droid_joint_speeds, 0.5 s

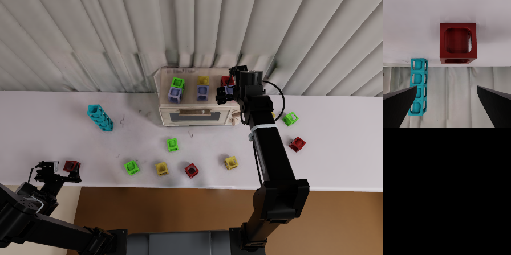R joints 2 104 92 -33 -3 -2, 509 -218 277, 69 6 -72, -9 100 -1, 84. L joints 57 110 31 35 54 39, 288 461 86, 89 -6 -45, 6 100 0, 84. Camera 56 -47 960, 41 -1 -91, -1 -100 0

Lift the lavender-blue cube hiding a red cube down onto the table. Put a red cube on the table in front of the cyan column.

[0.00, 0.17, 0.28, -0.20, -0.02, -0.02, 0.00, 0.01, 0.06, 0.11, -0.14, -0.02, 0.09, 0.00]
